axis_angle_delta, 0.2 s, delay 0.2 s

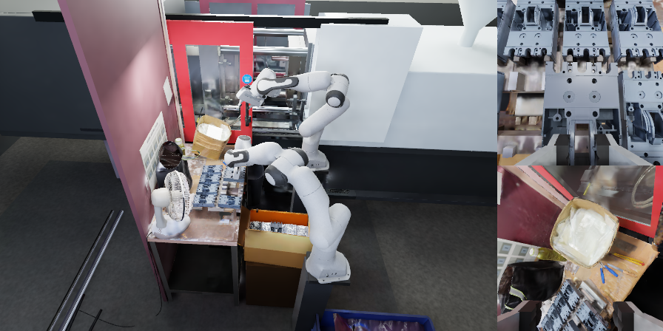R 458 -468 437, 57 18 -80, -67 -48 -58, 62. L 484 -119 158, 19 -1 -98, 0 -100 1, 20. Camera 306 1344 1460, 5 -76 -64, -100 -7 0

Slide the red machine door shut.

right position: -1.7 -3.2 5.1; rotation: -0.45 0.45 -0.77 22.9; gripper: 6.2
left position: 0.6 -0.6 -0.3; rotation: 0.26 -0.95 -0.20 1.7; gripper: 1.3
